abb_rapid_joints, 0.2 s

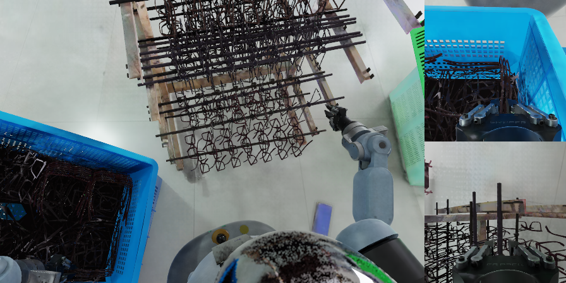R joints -76 69 68 102 118 -18 45, 435 -571 493, 79 -19 -59, -58 8 -81, 25. L joints 42 25 25 -120 1 -13 45, 200 454 523, -3 -6 -100, -90 44 0, 13. Camera 122 37 1389, 35 -13 -93, -35 -94 0
T_ROB_R: MoveAbsJ [-75.8,69.4,68.3,101.8,117.5,-18.5,44.7], vmax, fine, tool0;
T_ROB_R: g_MoveTo 25.0;
T_ROB_L: MoveAbsJ [42.5,25.2,24.7,-119.9,1.0,-12.5,44.7], vmax, fine, tool0;
T_ROB_L: g_MoveTo 13.2;

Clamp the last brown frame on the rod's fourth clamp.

T_ROB_R: g_MoveTo 26.4;
T_ROB_L: MoveAbsJ [42.8,23.8,23.9,-119.4,1.3,-11.8,45.4], vmax, fine, tool0;
T_ROB_L: g_MoveTo 13.0;
